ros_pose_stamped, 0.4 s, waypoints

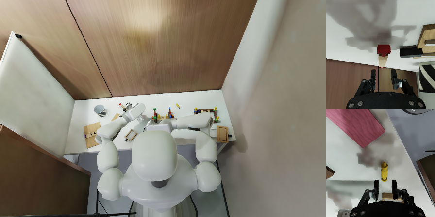R 376 77 55, 12 23 -97, -87 50 1, 25. L 659 259 56, 51 49 -71, -70 71 0, 29. Camera -136 -29 1298, 52 -2 -85, -7 -100 -3
right_pose: {position: {x: 0.3757, y: 0.0772, z: 0.0551}, orientation: {x: -0.494, y: 0.859, z: 0.069, w: 0.111}}
right_gripper: {position: 0.0251}
left_pose: {position: {x: 0.6587, y: 0.2587, z: 0.0559}, orientation: {x: -0.350, y: 0.855, z: 0.144, w: 0.354}}
left_gripper: {position: 0.0290}

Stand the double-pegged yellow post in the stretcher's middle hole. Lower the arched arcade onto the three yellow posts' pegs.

right_pose: {position: {x: 0.3812, y: 0.0844, z: 0.0168}, orientation: {x: -0.494, y: 0.859, z: 0.068, w: 0.111}}
right_gripper: {position: 0.0250}
left_pose: {position: {x: 0.6792, y: 0.2779, z: 0.0288}, orientation: {x: -0.350, y: 0.855, z: 0.144, w: 0.355}}
left_gripper: {position: 0.0297}
